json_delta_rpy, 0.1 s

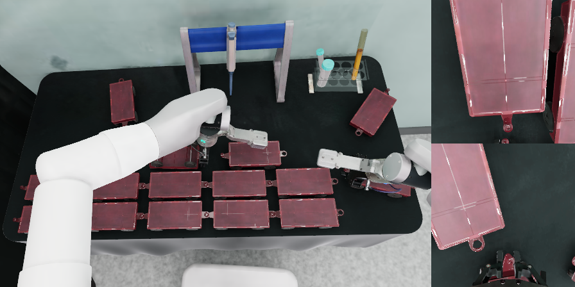R 432 -299 36, 32 16 -93, 93 -22 28, 15. L 471 117 22, 0 17 -98, -100 -2 0, 16. Camera 142 2 886, 39 8 -92, 5 -100 -7

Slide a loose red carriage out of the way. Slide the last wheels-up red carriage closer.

{"right": {"grip": 0.00}, "left": {"position": {"x": -0.5, "y": 0.1, "z": -1.0}, "rotation": {"roll": 0.0, "pitch": 0.0, "yaw": 0.2}, "grip": 0.00}}
